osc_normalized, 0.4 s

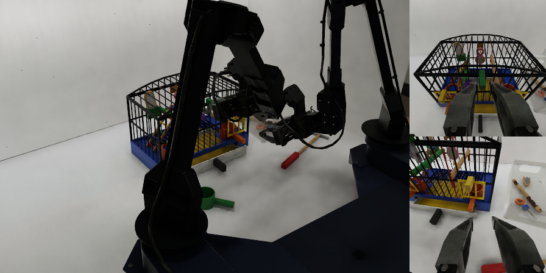R 270 -162 93, 88 18 -43, 21 -98 0, 33. L 315 -23 195, 94 4 -34, 5 -100 1, 22. Camera -485 553 668, 72 -48 -50, -56 -83 0

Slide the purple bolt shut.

[0.000, 0.000, 0.000, 0.000, 0.000, 0.000, 0.03, -0.121, 0.068, -0.070, 0.003, -0.012, 0.000, 0.40]
